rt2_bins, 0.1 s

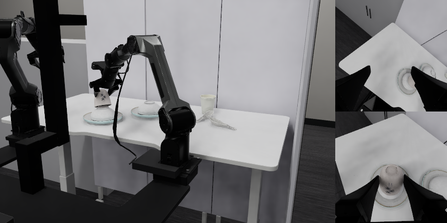R 310 190 125, 36 59 -72, 85 -53 -1, 59. L 234 397 253, 65 19 -73, 55 -78 28, 97. Camera -818 -645 426, 88 40 -27, 42 -91 1

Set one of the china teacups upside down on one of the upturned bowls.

0 128 128 127 128 128 128 31 128 128 128 128 128 128 5
